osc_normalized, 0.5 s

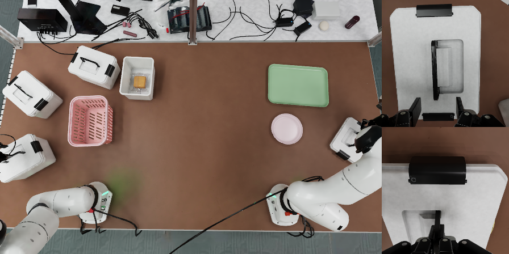R 357 -991 71, -33 23 -91, -58 -81 0, 8. L 222 899 236, 0 -1 -100, 86 50 0, 51. Camera 142 -3 1302, 19 0 -98, 1 -100 0

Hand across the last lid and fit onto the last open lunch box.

[0.003, 0.054, 0.267, -0.001, 0.000, -0.009, 1.00, 0.261, -0.351, 0.080, -0.004, 0.000, -0.061, -0.14]
